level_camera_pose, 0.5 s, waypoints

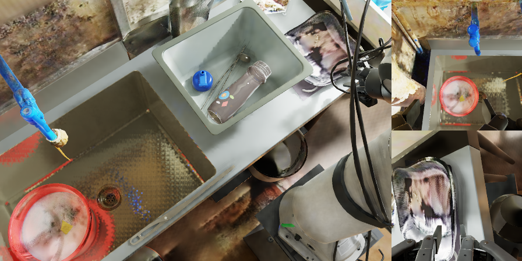R 422 882 474, -25 81 53, 33 59 -74, 31. L -401 550 36, -31 87 40, 79 0 61, 89. Camera 947, 0 94 34, 100 0 0
R606721368475581553533559426031 L400637259469587540579500561089

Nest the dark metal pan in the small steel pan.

R603730374476581553534558426019
